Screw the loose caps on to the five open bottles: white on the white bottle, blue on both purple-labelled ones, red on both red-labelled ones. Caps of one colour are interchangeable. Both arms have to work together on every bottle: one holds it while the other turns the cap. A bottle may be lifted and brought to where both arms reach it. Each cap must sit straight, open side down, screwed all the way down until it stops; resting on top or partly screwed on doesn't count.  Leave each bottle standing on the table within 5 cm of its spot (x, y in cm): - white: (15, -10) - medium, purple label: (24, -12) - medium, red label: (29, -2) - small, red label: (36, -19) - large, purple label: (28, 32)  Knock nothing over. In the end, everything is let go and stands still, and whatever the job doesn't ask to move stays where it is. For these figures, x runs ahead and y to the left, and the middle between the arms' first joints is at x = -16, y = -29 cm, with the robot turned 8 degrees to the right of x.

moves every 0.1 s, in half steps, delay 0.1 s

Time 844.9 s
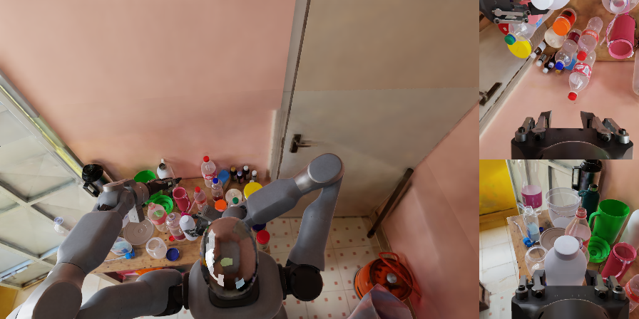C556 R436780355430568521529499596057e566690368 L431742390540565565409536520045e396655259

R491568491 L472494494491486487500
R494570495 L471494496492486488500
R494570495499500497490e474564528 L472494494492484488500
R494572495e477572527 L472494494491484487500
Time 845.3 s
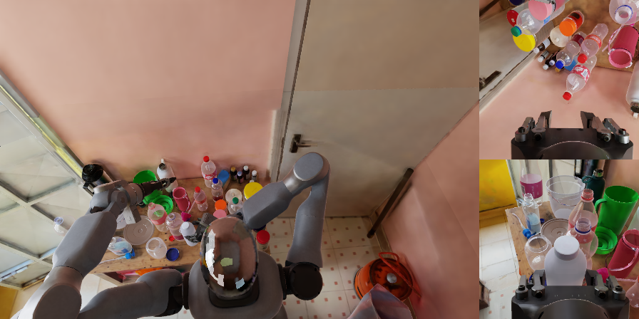C556 R435794353430568521529499596057e558699373 L426741389540565565412547508045e397655257

R493572492 L472494494491486487500
R492566494496500498490 L471494496492486488500
R495540496 L481496498496490494500
R494530499e503554508 L484498497496492494500
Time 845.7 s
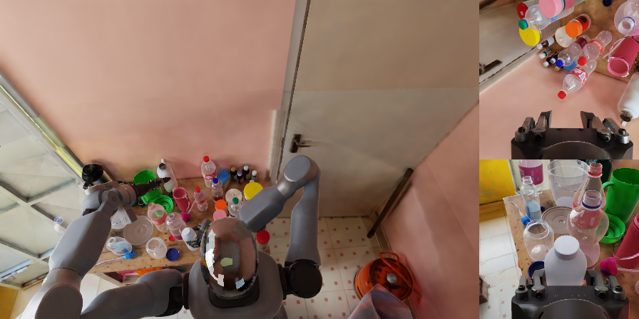C556 R434807352431570520528500596057e553711377 L421740388540565565417555497045e399655256

R495532498e507564510 L485498495494492493500e520488505
R497536497498500499490 L484496497496492494500e523486506
R496526498 L487498499497494497500
R496518498e504538502 L492502498
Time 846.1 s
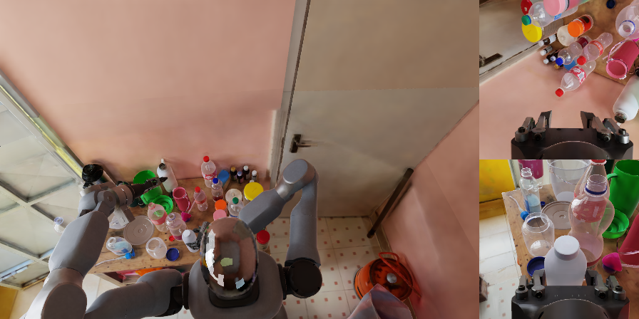C556 R433814352431570520528500596057e554719378 L419739387540565565419559491045e402653256

R496514498e511544501 L492500498497496497500
R498514499 L490500498496494494500
R498512499 L487500499495494496500e517488510
R498512499 L488502497495494496500e519488511
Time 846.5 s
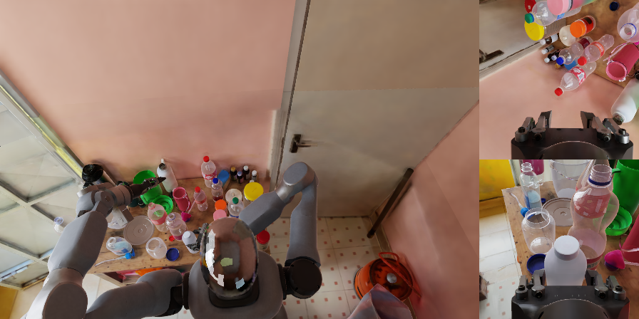C556 R433817352432570520528500596057e555725379 L417739387540564565422561487045e403653256

R498512499e509534500 L490500498497496497500
R498512499e512536499 L490500498497496497500
R500506500 L494500499
L496502500
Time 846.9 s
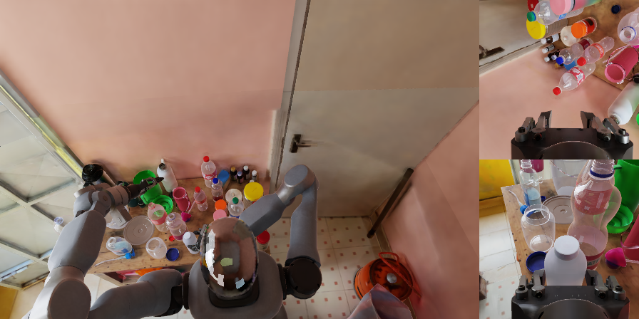C556 R432819352431570520528500596057e556730379 L416738386540564565424563484045e405652257

Le510494507
Le510494507
hold
hold
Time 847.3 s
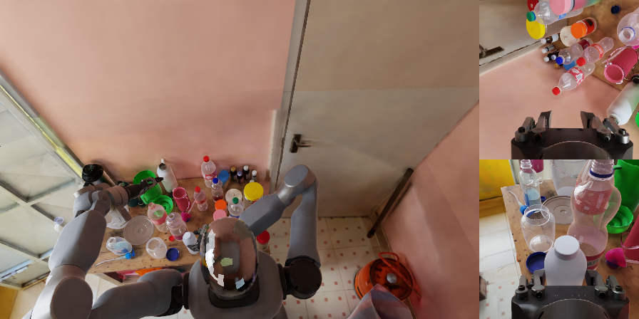C556 R432819352431570520528500596057e556730379 L415739386540565565424563484045e406651258

hold
R500500500501500498523
R500500500501500498523
R498500499500500500518
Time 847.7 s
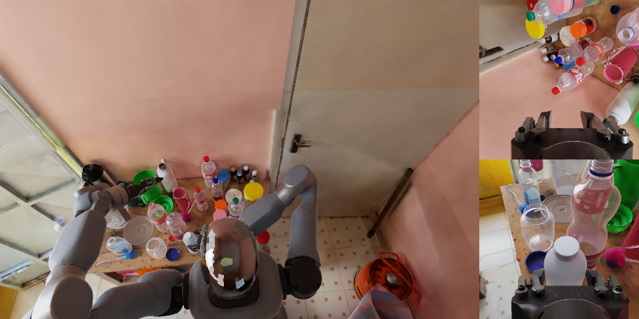C556 R433819352432570520528500596067e556730379 L415739386539565565424563483045e406651258

R497498501500500500506
hold
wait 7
R509472500503498499500 L505514498494496499500
R518444499503496497500 L511528496489494499500
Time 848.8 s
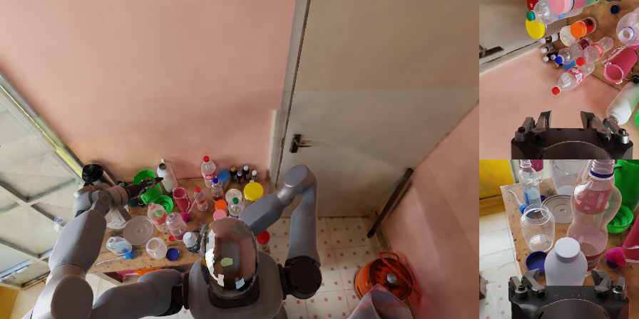C556 R433819352432571520528499596079e556729378 L415739386539565565424563482045e407650259

R520426500503496497500 L516538494487494500500
R512452499e529482494 L512526497491496500500
R516454503507492499500e535478490 L513528495490496502500
R529446504512486497500 L515536496487494500500
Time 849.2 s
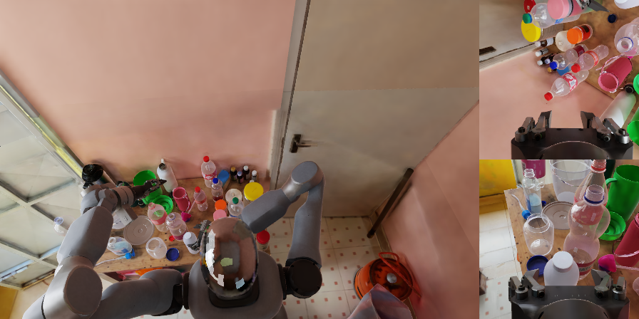C556 R436807352433572520525497597079e561721377 L417744386536570562425561475045e410648263

R526438510515486496500 L519538493485496500500e501496522
R527454512520482494500 L519546493482494501500e495496524
R531464519525478494500 L525552494482490501500
R536474523527478493500 L527558490479490502500
